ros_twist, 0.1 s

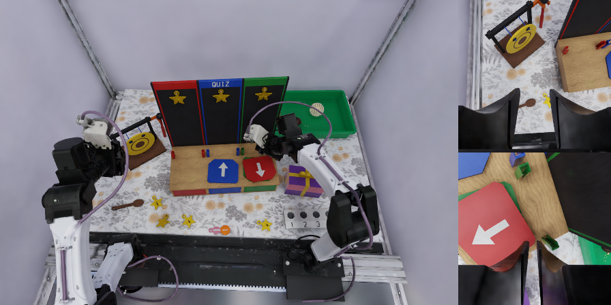R 367 -144 146, 40 48 -78, 92 -27 29, 12. L 229 321 311, 85 -4 -52, -5 -100 0, 40. Camera -148 -20 999, 51 1 -86, 4 -100 1

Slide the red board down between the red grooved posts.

right_twist: {linear: {x: 0.045, y: 0.092, z: -0.011}, angular: {x: -0.25, y: -0.10, z: 0.71}}
right_gripper: {position: 0.003}
left_twist: {linear: {x: -0.014, y: -0.004, z: 0.007}, angular: {x: 0.02, y: -0.02, z: 0.02}}
left_gripper: {position: 0.040}
